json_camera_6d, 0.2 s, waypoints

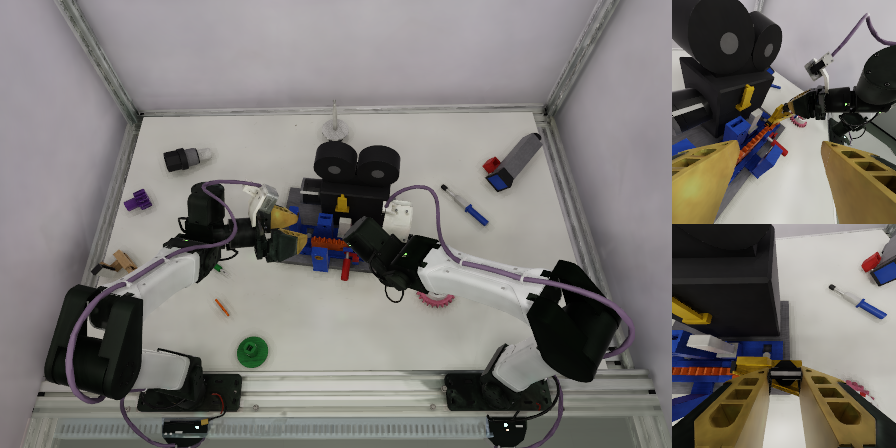R 115 32 957, 10 -26 96, 99 12 -7, 24. L -78 9 908, 95 -7 32, 31 49 -82, 80. Camera 966, -2 -49 -87
{"right": {"position": [0.115, 0.032, 0.957], "rotation": [0.097, -0.957, -0.273, 0.990, 0.120, -0.070], "gripper": 0.024}, "left": {"position": [-0.078, 0.009, 0.908], "rotation": [0.098, -0.870, -0.482, 0.310, 0.487, -0.816], "gripper": 0.080}}

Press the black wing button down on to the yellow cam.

{"right": {"position": [0.115, 0.031, 0.956], "rotation": [0.097, -0.958, -0.271, 0.990, 0.121, -0.073], "gripper": 0.000}, "left": {"position": [-0.070, 0.025, 0.911], "rotation": [0.110, -0.886, -0.451, 0.248, 0.464, -0.850], "gripper": 0.080}}
